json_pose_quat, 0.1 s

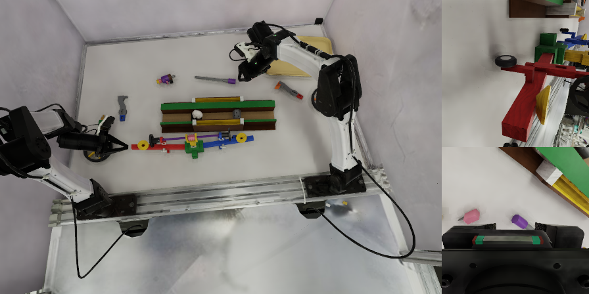R 448 -137 85, 21 34 -92, -52 83 19, 55. L 200 329 74, -3 -86 -50, -2 -50 87, 0. Camera -145 5 885, 36 -2 -93, -9 -100 -2
{"right": {"position": [0.448, -0.137, 0.085], "rotation": [0.149, -0.250, 0.946, 0.141], "gripper": 0.055}, "left": {"position": [0.200, 0.329, 0.074], "rotation": [0.499, 0.866, -0.015, -0.008], "gripper": 0.000}}

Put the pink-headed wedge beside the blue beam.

{"right": {"position": [0.478, -0.200, 0.106], "rotation": [0.220, -0.392, 0.885, 0.119]}, "left": {"position": [0.199, 0.329, 0.074]}}
